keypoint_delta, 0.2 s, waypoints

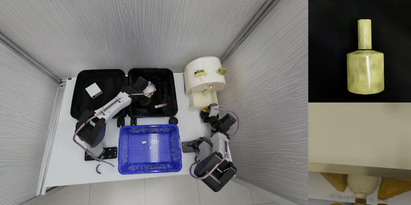R 375 833 200, -16 59 79, 99 6 16, 21. L -31 820 291, 32 91 25, 57 3 -82, 58. Camera 881, 3 96 29, 100 -4 0

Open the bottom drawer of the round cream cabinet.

R500497487504501500495496501 L500500500498500504503500496
